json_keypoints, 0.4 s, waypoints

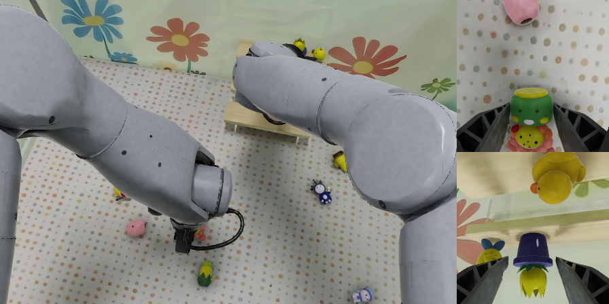R 671 -47 173, 76 -20 -62, 26 97 1, 45. L 301 119 28, -2 17 -99, 100 8 0, 40. Camera 112 -3 819, 43 8 -90, 18 -98 0
{"right": {"points": [579.8, -23.8, 247.1, 662.7, -78.7, 172.5, 679.6, -16.1, 173.3]}, "left": {"points": [303.2, 98.7, 146.1, 331.1, 121.5, 27.8, 271.6, 116.7, 27.9]}}

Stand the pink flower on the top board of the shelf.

{"right": {"points": [546.7, -44.6, 294.7, 597.1, -88.7, 190.0, 625.8, -31.5, 199.8]}, "left": {"points": [314.3, 113.3, 195.0, 356.2, 110.9, 80.8, 317.6, 99.2, 74.2]}}
